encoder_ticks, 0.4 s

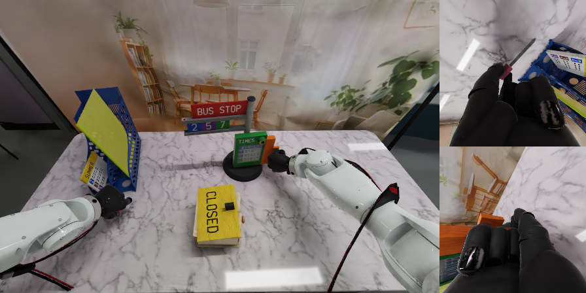R joints -50 -55 37 -53 -150 -8 -34, 625 -264 61, 59 -29 -75, -32 -94 12, 0, tips 26 -132 189, 23 -144 187, -3 -121 122, 12 -123 89, 27 -118 103. L joints 62 -12 -21 -104 49 6 -11, 389 354 45, -6 -1 -100, 100 -4 -6, 13, tips -7 128 212, -16 148 196, -22 118 121, -8 119 114, 8 117 107. Camera 90 -12 704, 68 0 -73, 0 -100 0
1484,1421,2470,1441,346,1957,1661,0,26,-132,189,23,-144,187,-3,-121,122,12,-123,89,27,-118,103,2750,1906,1812,867,2609,2119,1918,13,-7,128,212,-16,148,196,-22,118,121,-8,119,114,8,117,107

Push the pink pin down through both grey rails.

1480,1413,2467,1426,348,1952,1659,1,27,-132,189,23,-144,187,-3,-121,122,12,-123,89,27,-118,103,2717,1939,1764,848,2484,2045,1950,0,-7,127,213,-16,149,197,-22,118,121,-8,119,114,8,117,107
